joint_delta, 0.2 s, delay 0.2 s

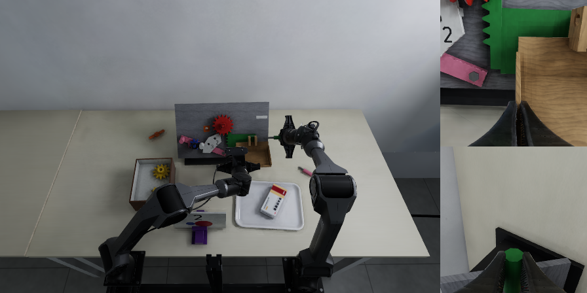R joints 9 112 -77 20 28 71, 493 -259 130, 56 18 -81, -82 -4 -57, 15. L joints -63 133 -97 62 51 -102, 398 -77 97, 79 5 -61, 7 -100 1, 4. Camera -168 -41 1030, 56 3 -83, 4 -100 -1

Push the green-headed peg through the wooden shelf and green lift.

R500500500500500500485 L510518488504487507496
